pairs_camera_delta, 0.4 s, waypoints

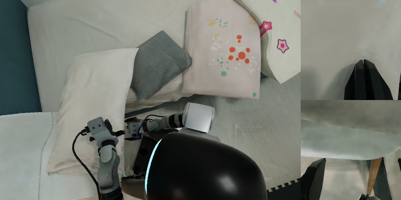R -130 157 752, -93 22 29, -16 -96 21, 78. L -178 88 597, -26 -63 73, 94 -34 4, 0. Camera 1261, 0 -30 -95

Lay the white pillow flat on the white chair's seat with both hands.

R: position x=+16 y=-33 z=+28 rotation rx=-0.1 ry=+6.5 rz=+1.4 grip=-1 | L: position x=+3 y=-27 z=+8 rotation rx=+1.5 ry=-1.9 rz=-0.2
